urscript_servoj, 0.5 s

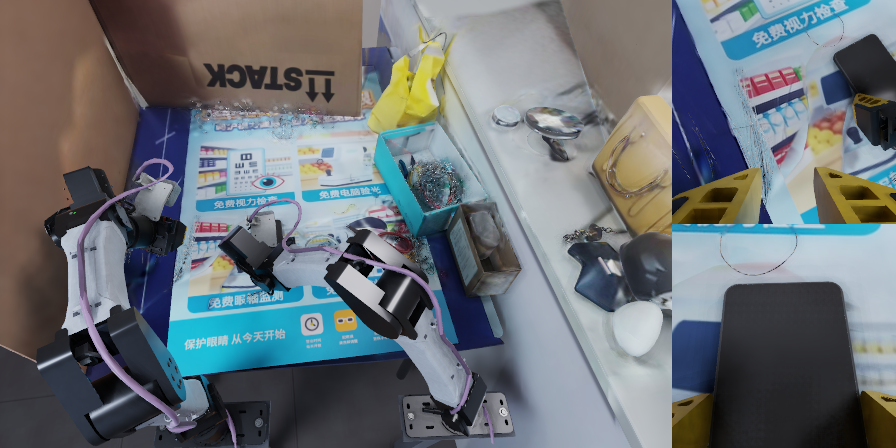R joints 55 128 83 -9 32 36, 374 144 16, 72 9 -69, 14 -99 1, 76. L joints 26 81 67 -49 26 40, 330 313 170, 55 -21 -80, -34 -94 1, 27. Camera -114 12 837, 56 -3 -83, -4 -100 1
servoj([0.9528, 2.2290, 1.4402, -0.1557, 0.5651, 0.6200]) # right
rq_move(51) # right
servoj([0.4600, 1.4202, 1.1637, -0.8476, 0.4520, 0.6942]) # left
rq_move(183) # left

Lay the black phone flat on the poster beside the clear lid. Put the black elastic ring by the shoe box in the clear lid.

servoj([0.9543, 2.2115, 1.4503, -0.2019, 0.5567, 0.6293]) # right
rq_move(0) # right
rq_move(182) # left
